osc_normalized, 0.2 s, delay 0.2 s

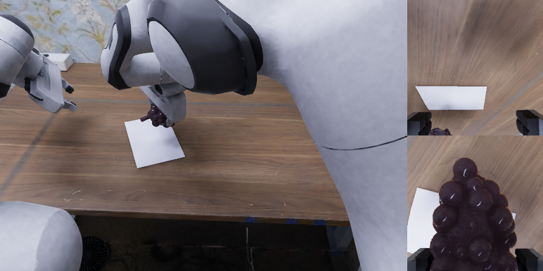R 543 114 120, 1 2 -100, -81 -58 -2, 72. L 556 362 157, 24 -58 -78, 92 39 0, 77. Camera -150 -2 641, 76 0 -65, 1 -100 2

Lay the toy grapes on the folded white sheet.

[0.017, 0.110, -0.142, -0.004, 0.002, -0.162, -0.71, 0.000, 0.000, 0.000, 0.000, 0.000, 0.000, -0.99]
